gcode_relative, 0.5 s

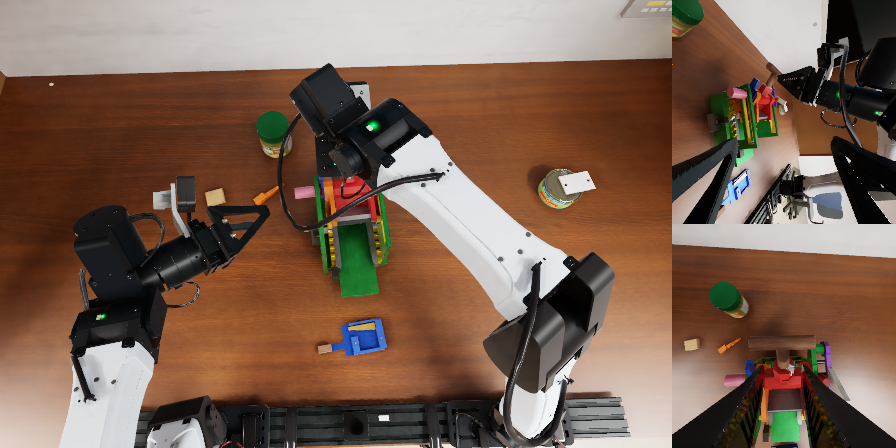R 416 6 204, 51 1 -86, 4 -100 1, 38. L 285 145 237, 54 -80 -24, -12 -36 92, 92. Camera 67 31 785, 36 0 -93, -2 -100 -1

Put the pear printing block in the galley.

T1 G91 G1 X-0.5 Y-0.3 Z-0.4 A0.0 B0.0 C0.1 S38.9
T2 G91 G1 X30.4 Y34.8 Z-50.8 A18.7 B4.7 C7.6 S63.7
